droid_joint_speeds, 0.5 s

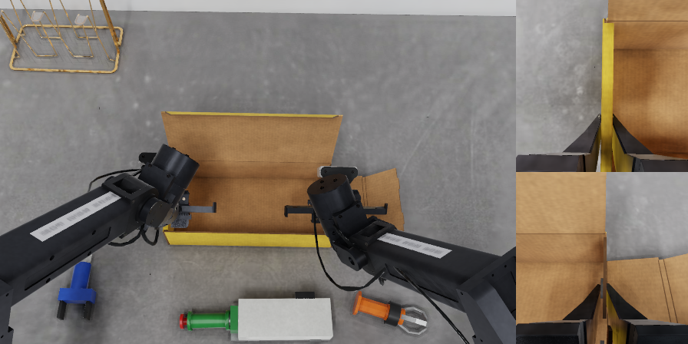R joints 32 99 44 7 21 24, 376 -141 31, 70 2 -71, 1 -100 -2, 6. L joints -30 99 61 -33 -12 -28, 336 145 42, 36 1 -93, -1 -100 -2, 8. Camera 1 -3 853, 45 -1 -89, 1 -100 1

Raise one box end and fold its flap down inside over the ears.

[0.00, 0.00, 0.01, -0.02, -0.01, 0.01, 0.79, 0.00, 0.00, 0.00, 0.00, 0.00, 0.00, 1.00]
